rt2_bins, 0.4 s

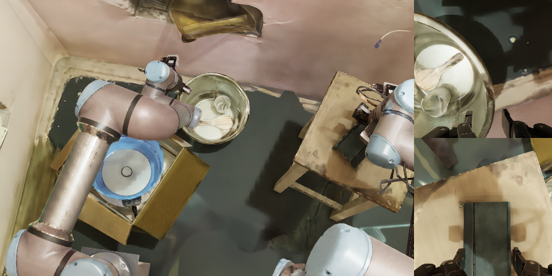R 494 -356 83, 0 0 -100, 61 79 -1, 63. L 735 229 -421, 21 -21 -96, 43 90 -10, 40. Camera 96 40 1369, 24 3 -97, 14 -99 0

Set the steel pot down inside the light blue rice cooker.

0 141 194 144 114 133 135 138 128 128 128 128 128 128 138
